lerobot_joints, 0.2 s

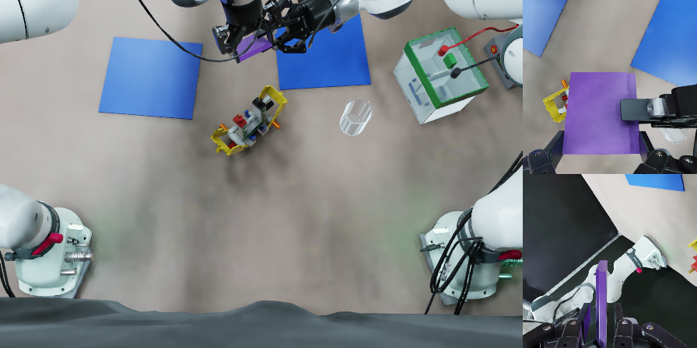R joints 13 28 19 -110 81 100 -8, 402 -5 295, -48 88 -7, -53 -35 -77, 29. L joints -20 13 -35 -102 -2 116 -80, 367 16 313, -10 -15 -98, 46 -88 9, 80. Camera -172 1 1146, 29 0 -96, 1 -100 1
{"right_j1.pos": 12.6, "right_j2.pos": 27.6, "right_j3.pos": 18.5, "right_j4.pos": -109.9, "right_j5.pos": 81.1, "right_j6.pos": 100.1, "right_j7.pos": -7.7, "right_grip.pos": 33, "left_j1.pos": -20.1, "left_j2.pos": 13.1, "left_j3.pos": -35.0, "left_j4.pos": -101.7, "left_j5.pos": -2.0, "left_j6.pos": 115.9, "left_j7.pos": -80.0, "left_grip.pos": 90}

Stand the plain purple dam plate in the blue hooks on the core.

{"right_j1.pos": 12.7, "right_j2.pos": 27.5, "right_j3.pos": 18.6, "right_j4.pos": -110.1, "right_j5.pos": 82.0, "right_j6.pos": 101.3, "right_j7.pos": -8.0, "right_grip.pos": 33, "left_j1.pos": -20.1, "left_j2.pos": 13.1, "left_j3.pos": -35.0, "left_j4.pos": -101.7, "left_j5.pos": -2.0, "left_j6.pos": 115.9, "left_j7.pos": -80.0, "left_grip.pos": 46}
